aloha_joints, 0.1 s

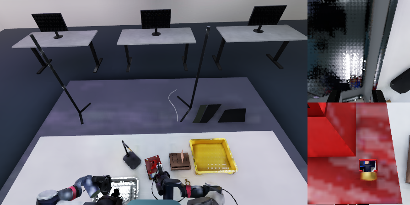R joints -45 -37 69 -120 8 78 -18, 303 -31 102, 61 20 -77, 32 -95 0, 7. L joints 8 96 -22 -123 57 25 -49, 229 346 100, 26 -22 -94, 97 7 25, 29. Camera -84 -27 1337, 69 3 -73, 1 -100 -3
[0.137, 1.679, -0.375, -2.144, 0.993, 0.431, -0.855, 0.64, -0.790, -0.641, 1.208, -2.099, 0.133, 1.353, -0.308, 0.15]

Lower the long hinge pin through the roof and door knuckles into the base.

[0.201, 1.647, -0.384, -2.141, 0.763, 0.374, -0.701, 0.65, -0.790, -0.641, 1.208, -2.099, 0.133, 1.353, -0.308, 0.00]
